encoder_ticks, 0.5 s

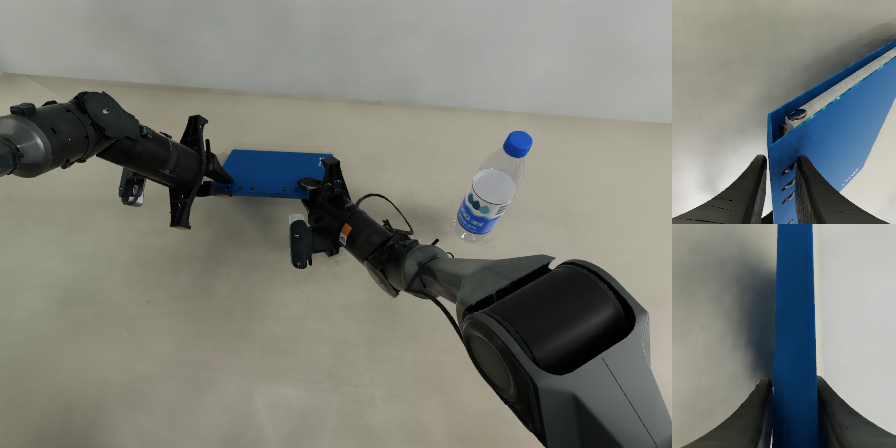R joints 32 132 -70 -13 -38 -67, 469 45 63, 70 62 -35, 42 3 90, 18. L joints -6 116 -79 -36 43 -67, 447 173 88, 28 -43 -86, 95 1 30, 15. Camera 87 -39 622, 50 5 -86, 10 -100 0
2410,3548,1248,1899,1613,1290,18,1974,3369,1153,1641,2537,1280,15

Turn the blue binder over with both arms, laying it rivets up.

2410,3547,1246,1899,1625,1298,0,1976,3369,1153,1639,2538,1281,3
